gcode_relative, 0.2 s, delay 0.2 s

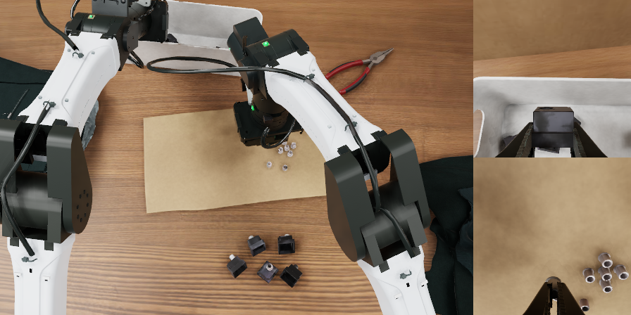R 437 -33 46, 0 4 -100, 22 -97 -4, 7. L 650 170 119, 72 -9 -68, -12 -99 1, 25. Camera 6 -7 910, 42 2 -91, 1 -100 -2

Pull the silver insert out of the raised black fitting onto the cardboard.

T1 G91 G1 X-0.1 Y-0.7 Z1.5 A0.1 B0.2 C0.0 S0.0
T2 G91 G1 X0.7 Y-0.2 Z-0.5 A0.0 B0.0 C0.0 S0.2
